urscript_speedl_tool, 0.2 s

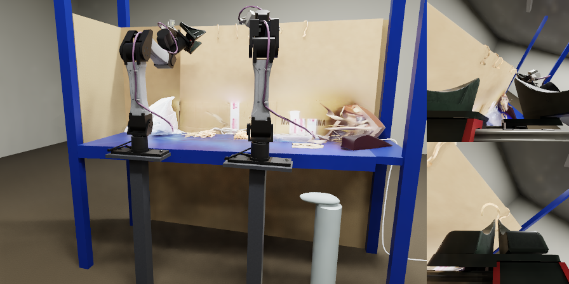R 286 -236 1446, 34 -42 84, 40 -75 -54, 6. L -62 -211 1510, 65 -58 49, 26 -44 -86, 87. Camera 268, 0 19 98, 100 0 0

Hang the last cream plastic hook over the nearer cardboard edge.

speedl(in_tool([0.017, 0.045, 0.134, -0.74, -0.13, -0.05]), a=5) # right
rq_move(255) # right
speedl(in_tool([0.000, 0.000, 0.000, 0.00, 0.00, 0.00]), a=5) # left
rq_move(0) # left
